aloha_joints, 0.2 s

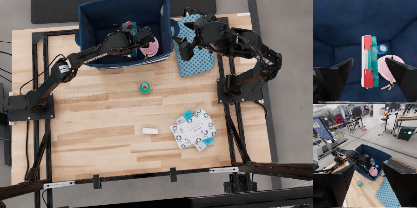R joints -10 75 119 -74 24 25, 121 -196 491, 55 70 -46, 71 -68 -18, 65. L joints 19 137 132 -68 -33 -61, 259 -1 158, 60 -5 -80, -9 -100 0, 77. Camera -298 -73 1479, 18 -2 -98, -9 -100 0
[0.329, 2.383, 2.301, -1.194, -0.571, -1.063, 0.97, -0.171, 1.309, 2.076, -1.294, 0.424, 0.444, 0.82]

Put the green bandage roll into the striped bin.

[0.326, 2.353, 2.276, -1.175, -0.562, -1.042, 0.98, -0.171, 1.309, 2.076, -1.294, 0.424, 0.444, 0.83]
